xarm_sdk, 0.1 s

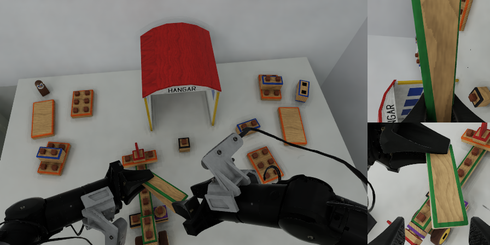R 172 10 253, 31 62 -71, 60 -71 -36, 50. L 243 92 200, 39 -86 -34, -31 23 -92, 15. Camera 31 36 772, 50 -6 -86, -11 -99 0
right.set_servo_cartesian([172.0, 10.0, 253.3, -153.2, -36.8, 23.1])
right.set_gripper_position(453)
left.set_servo_cartesian([243.4, 92.4, 199.5, -110.4, -9.9, -152.0])
left.set_gripper_position(132)

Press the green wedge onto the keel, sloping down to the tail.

right.set_servo_cartesian([171.9, 10.1, 253.4, -153.1, -36.7, 23.1])
right.set_gripper_position(449)
left.set_servo_cartesian([233.5, 86.6, 198.2, -108.6, -13.2, -154.3])
left.set_gripper_position(0)
